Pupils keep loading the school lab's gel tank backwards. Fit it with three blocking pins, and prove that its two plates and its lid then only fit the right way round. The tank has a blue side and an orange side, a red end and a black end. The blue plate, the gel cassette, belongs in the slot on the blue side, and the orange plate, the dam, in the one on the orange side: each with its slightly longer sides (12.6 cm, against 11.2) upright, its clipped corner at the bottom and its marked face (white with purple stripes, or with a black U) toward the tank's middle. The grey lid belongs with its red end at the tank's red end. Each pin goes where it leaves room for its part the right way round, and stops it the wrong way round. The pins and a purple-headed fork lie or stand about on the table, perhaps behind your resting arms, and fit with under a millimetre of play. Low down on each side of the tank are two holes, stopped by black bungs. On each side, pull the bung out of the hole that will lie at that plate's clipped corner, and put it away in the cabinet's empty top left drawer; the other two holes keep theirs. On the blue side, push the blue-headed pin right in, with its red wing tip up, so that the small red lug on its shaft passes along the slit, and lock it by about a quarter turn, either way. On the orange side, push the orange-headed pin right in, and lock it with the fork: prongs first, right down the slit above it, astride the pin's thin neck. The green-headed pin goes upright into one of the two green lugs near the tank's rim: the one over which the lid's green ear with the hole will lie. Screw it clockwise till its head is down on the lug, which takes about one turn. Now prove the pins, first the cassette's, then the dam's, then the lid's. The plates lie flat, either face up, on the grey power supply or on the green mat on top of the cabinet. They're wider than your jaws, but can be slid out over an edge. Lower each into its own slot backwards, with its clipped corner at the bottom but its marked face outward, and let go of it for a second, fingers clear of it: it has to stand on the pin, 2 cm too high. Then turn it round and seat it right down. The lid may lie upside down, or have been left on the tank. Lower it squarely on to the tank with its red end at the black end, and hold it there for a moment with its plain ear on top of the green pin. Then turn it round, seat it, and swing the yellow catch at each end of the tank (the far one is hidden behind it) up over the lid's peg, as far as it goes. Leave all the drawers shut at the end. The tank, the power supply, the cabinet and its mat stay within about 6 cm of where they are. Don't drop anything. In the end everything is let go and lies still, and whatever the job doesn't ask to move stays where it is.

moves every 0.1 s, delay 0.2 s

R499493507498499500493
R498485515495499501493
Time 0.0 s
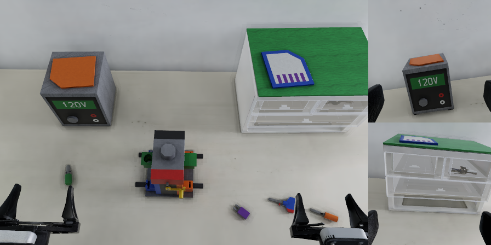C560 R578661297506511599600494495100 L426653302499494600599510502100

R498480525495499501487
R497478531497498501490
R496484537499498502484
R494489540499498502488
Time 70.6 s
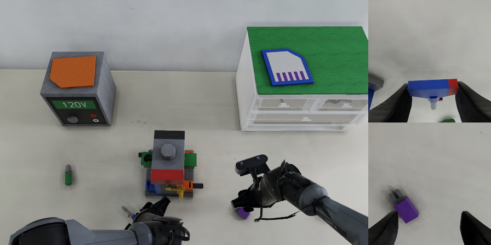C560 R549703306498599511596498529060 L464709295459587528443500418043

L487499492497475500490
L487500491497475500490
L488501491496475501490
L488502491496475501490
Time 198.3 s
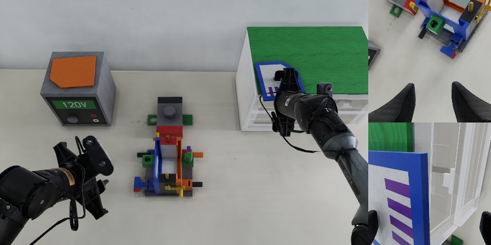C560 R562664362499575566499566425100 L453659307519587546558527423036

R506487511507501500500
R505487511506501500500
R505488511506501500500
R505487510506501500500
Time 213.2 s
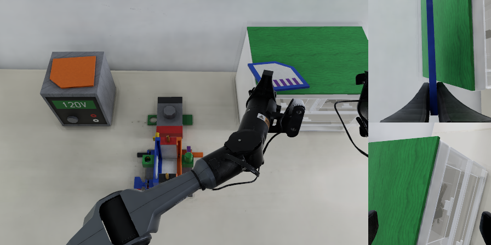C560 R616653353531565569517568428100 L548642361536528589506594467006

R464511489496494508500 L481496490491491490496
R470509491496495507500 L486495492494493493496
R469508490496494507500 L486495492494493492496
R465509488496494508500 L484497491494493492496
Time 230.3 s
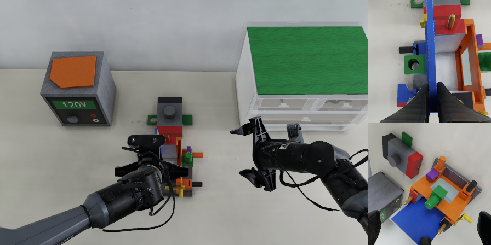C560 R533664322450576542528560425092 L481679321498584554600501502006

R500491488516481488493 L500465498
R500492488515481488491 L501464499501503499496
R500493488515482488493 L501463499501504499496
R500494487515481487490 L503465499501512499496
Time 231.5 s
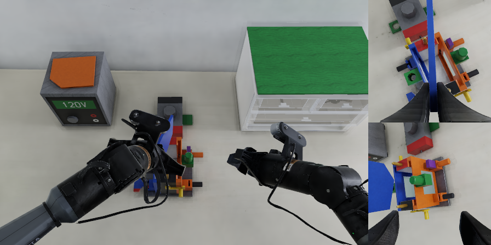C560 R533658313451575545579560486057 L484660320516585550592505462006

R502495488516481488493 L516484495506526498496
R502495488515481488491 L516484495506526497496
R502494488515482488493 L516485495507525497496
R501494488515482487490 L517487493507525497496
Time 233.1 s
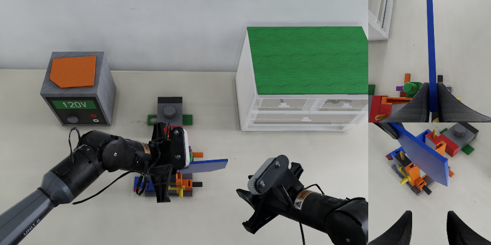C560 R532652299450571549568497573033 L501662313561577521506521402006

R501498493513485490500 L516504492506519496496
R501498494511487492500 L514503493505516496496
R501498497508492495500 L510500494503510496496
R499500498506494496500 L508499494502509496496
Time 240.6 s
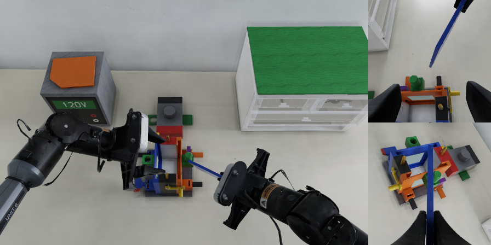C560 R519655307452569554549470582006 L488656317575565512507510401067

R483490517494515504495 L485504506488486495510
R477490520493519505495 L482505508486483495514
R476490521493520506495 L480505509485481494510
R475492520494521506495 L479506509485481494514
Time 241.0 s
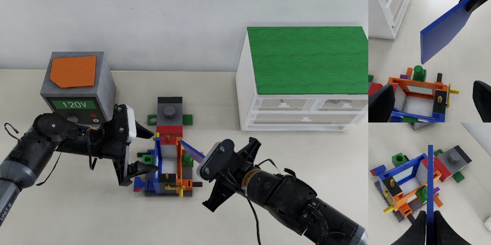C560 R512650315458569559567479572006 L482657320576563518526496404083

R475494519495522505495 L479506509485482494510
R474496517497522505495 L479506509486482493507
R475498516498523505495 L479506509486482493500
R475500514499523505495 L479507508485482493500
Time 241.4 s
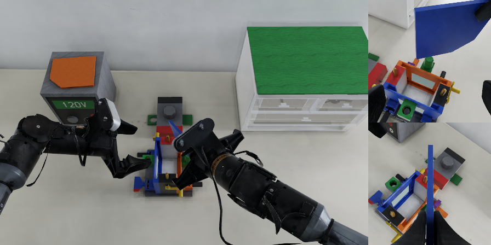C560 R503648321466570563581488557006 L476657323575561524543482412097

R476502513500523505495 L479507509485481493500
R477505511501523505495 L479507508485481493500
R478507509502523505495 L479508508486482493500
R479512505503524504495 L478508509486481493500
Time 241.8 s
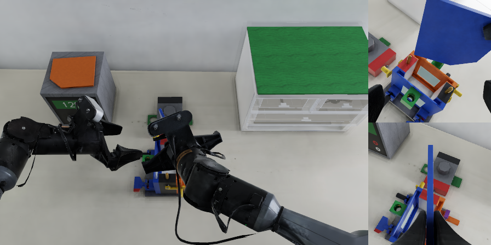C560 R492649326479569570595496532006 L468659327574560531560463429099

R482515502503523503495 L478508509487482493500
R491511500503517501495 L485507507491487495500
R496510497503513500495 L486507507492488496500
R499508495503510499495 L486507507492488496500
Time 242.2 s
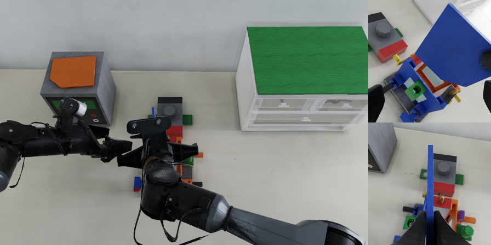C560 R484653326491567574599500512006 L463659329572559537568451446099

R500507494503509499495 L486508507492488496500
R501505495502507499495 L488508506493491497500
R504503498502505498495 L490508505494492497500
R505502500502503498495 L491508504494493497500
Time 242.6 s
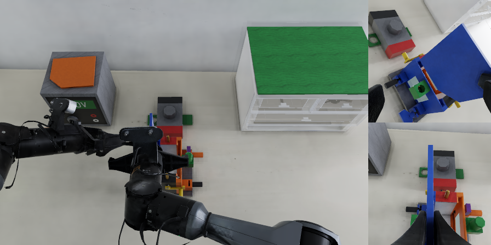C560 R481658324498565576600502501006 L459660331569559541572444459099

R506501501502502498495 L490508504494492497500
R506502500502502497495 L490509504494492497500
R506504500502502497495 L490509505494492497500
R506505500501501497495 L492509504495493498500
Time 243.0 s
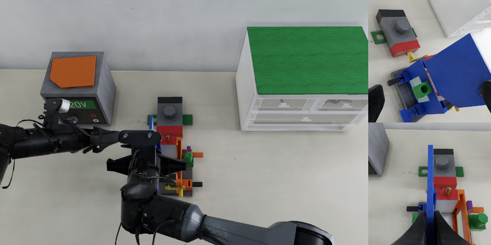C560 R481658324499565576600503499006 L456660332568559543573441466099

R507503500501501496495 L494508503496496499500
R506501501501501496495 L497508502497497500500
R506501501501501497495 L498507502
R506500501501501497495 L498507502
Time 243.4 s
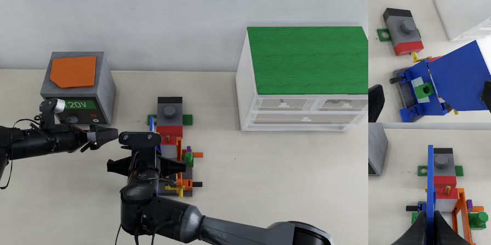C560 R481660324499565576600503499006 L454661332567559545573437473099

R506499500502501497495 L498507501
R506499500502500497495 L498506501
R505499500 L499504500
R503499500 L500502500
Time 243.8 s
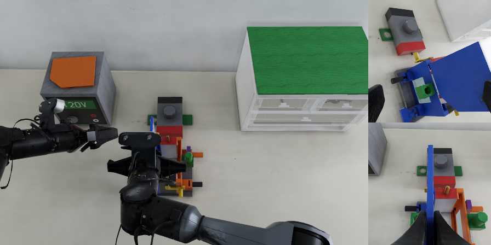C560 R481660324500564576600501499006 L454661333567560545574437474099

R502497500
R501497500
R501498500
hold
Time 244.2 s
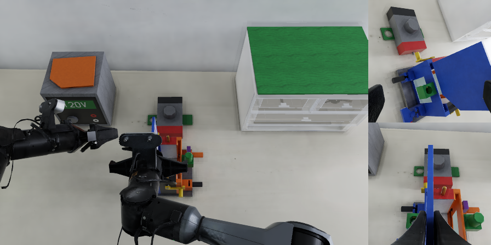C560 R482660324501564577600499498006 L454662333566560545574437475099

hold
hold
hold
R500501500499499501495
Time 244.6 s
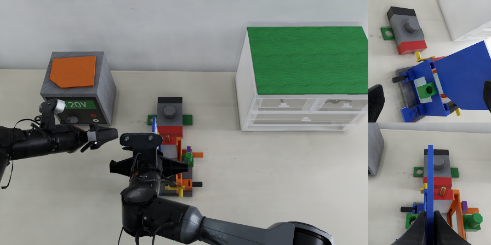C560 R482660324501564577600499499006 L454662333566560545574437475099

R501502500498498501495
R500504500498498501495
R499505499498498501495
R498505500498498501495
R498504500
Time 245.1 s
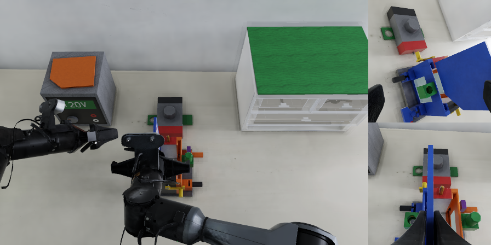C560 R483660323501564577600499499006 L454662333566560545574437475099

R499502501
hold
R499504501
R499506501
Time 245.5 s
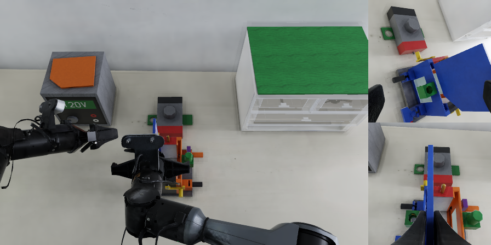C560 R483661323500565576600500500006 L454662333566560545574437475099

R499507501
R500508501
R499509503
R499509505500502501495
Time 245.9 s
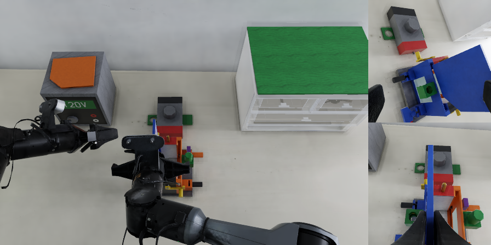C560 R483662323499565576600499501006 L454662333566560545574437475099

R499509506
R499511506
R499512506
R499512505500501499495
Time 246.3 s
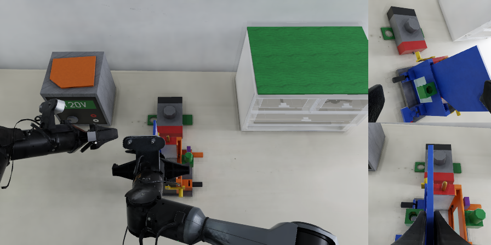C560 R483663324500565576600501500006 L454662333566560545574437475099

R499513504
R499513503
R499513503
R499513502
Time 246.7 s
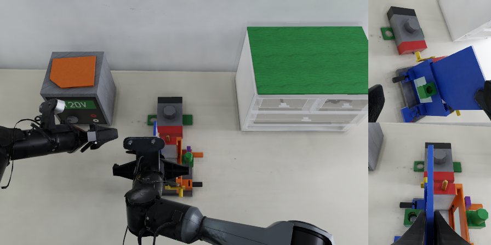C560 R483666324500565576600500499006 L454662333566560545574437475099

R498513502
R498513501
R498514501
R498514501
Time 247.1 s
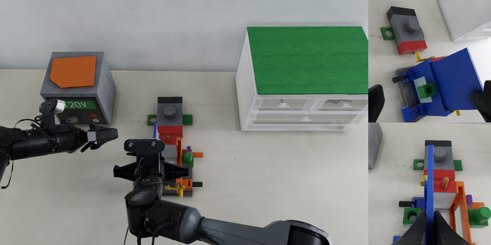C560 R482668324500565576600500499006 L454662333566560545574437475099

R498513501
R498513500499501500495
R498514500
R498513500
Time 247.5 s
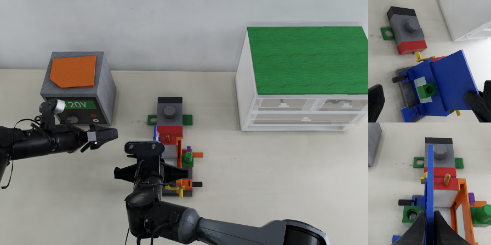C560 R482671324500565576600501499006 L454662333566560545574437475099

R498514499
R498514499
R498514499
R498514499
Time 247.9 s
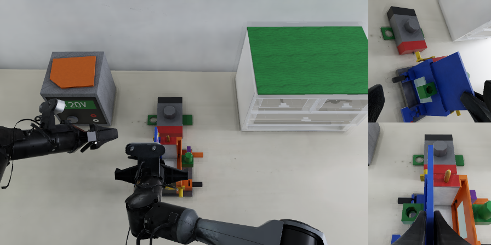C560 R482674324501565576600501498006 L454662333566560545574437475099

R498514500
R498513500
R499514500
R499514500
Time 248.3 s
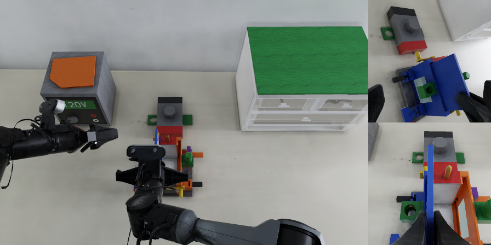C560 R482676324501565576600501498006 L454662333566560545574437475099

R499514500
R499514500
R499514500
R499514500
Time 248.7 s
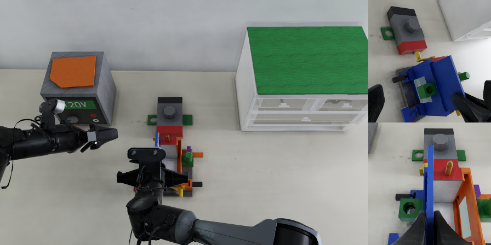C560 R483679324501565576600501498006 L454662333566560545574437475099

R499514500
R499514500
R499513500
R499514500
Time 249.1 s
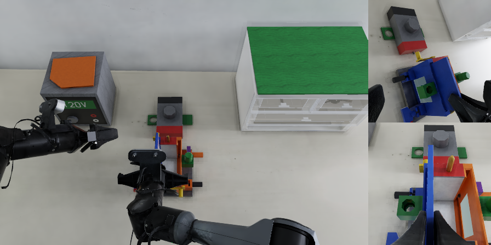C560 R482682324501565576600501498006 L454662333566560545574437475099

R499514500
R499514500
R499511500
R499508500
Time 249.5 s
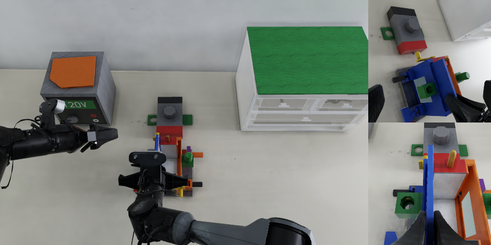C560 R482684324501565576600501498006 L454662333566560545574437475099

R499506500
R499506500
R499506500
R499506500
R500504500
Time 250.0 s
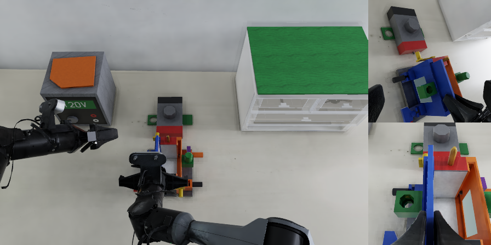C560 R482685324501565576600501498006 L454662333566560545574437475099

R500503499
R500503499
R500503499
R500503500
R500503500
R500502499
R500502499
R500502500
R500502500
R500502500
R500502500
R500500500
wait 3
R500500500500500500517 L492500509498494498500
R500500500500500500517 L485500517495488496500
R500489495500500500512 L478499525493482495500
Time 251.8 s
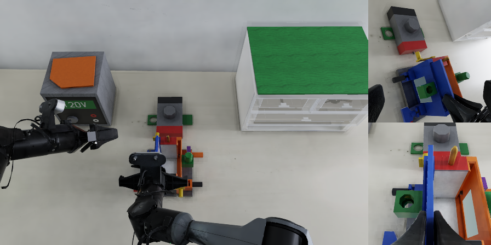C560 R482686324501565576600501498010 L454662333566560545574437476099

R501474491 L474496531494479494500
R507461491 L472496533494478494500
R513452494500500500500 L472496533494478494500
R524456504498500499500 L474497529495480494500
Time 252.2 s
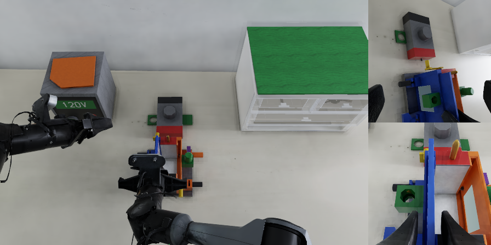C560 R482684322501566575600501498022 L448663341560561551573431497099

R533464512496499499500 L476497525495482495500
R539471519494499498500 L478499522496484496500
R543478521494499498500 L479499521496485496500
R541481521494498499500 L479499521497485496500
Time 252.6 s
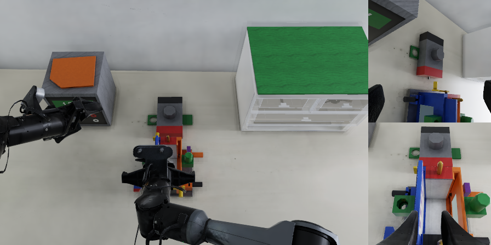C560 R490673324500570572600501499022 L441664349552562558567428517099

R541483520495497499500 L479499521497485496500
R528486513497497500500 L484498515498489498500
R529487513497497500500 L483499515498489498500
R532488514497497500500 L482499516498489498500
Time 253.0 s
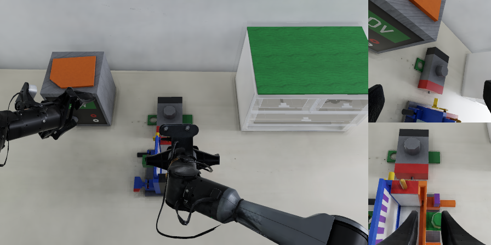C560 R501670330501574567600499499022 L437665354547563562560426530099

R538487517497497500500 L479500519497487497500
R529488512 L483499515499490498500
R530488511498498500500 L483499514499489498500
R533488512498497501500 L482499516498488497500
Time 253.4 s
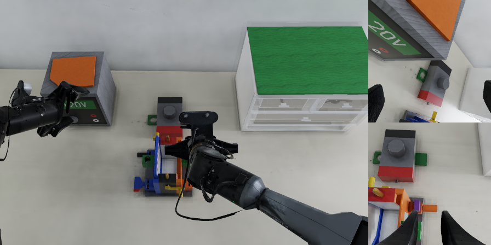C560 R513668335501578563600499500022 L432667359541565564553426541099

R539487515498497501500 L479499518498486496500
R530489511 L483498514499490498500
R530489510500497500500 L482499514499490498500
R533490511500497500500 L481500516499488498500
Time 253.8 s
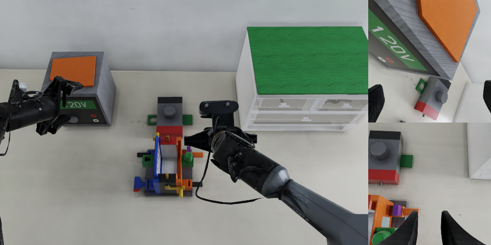C560 R524666340500580560600500501022 L428668364536566566544426550099

R538489513500497501500 L479501517498486497500
R529490510 L483500514499489498500
R525490508500497501500 L482501514499489497500
R522490506 L481503515500489497500
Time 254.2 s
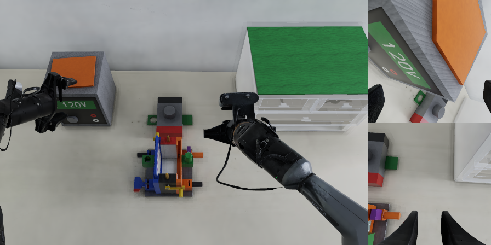C560 R535666343498582558600500503022 L423670368530567568534426558099

R522490506 L481503516500488497500
R518490505 L483501513500490498500
R510491503 L485501511500492498500
R504491501 L487501509501494499500
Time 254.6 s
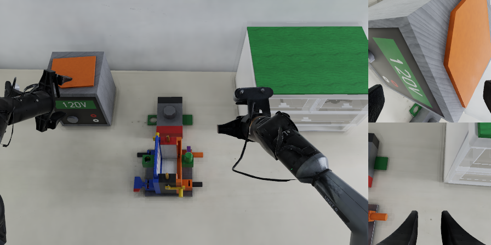C560 R541665345497583556600501504022 L420673372526568569526427563099

R502491500 L489501508501494500500
R502491500 L489501508501495500500
R502491500 L490500508501495500500
R501491500 L490501507501495500500
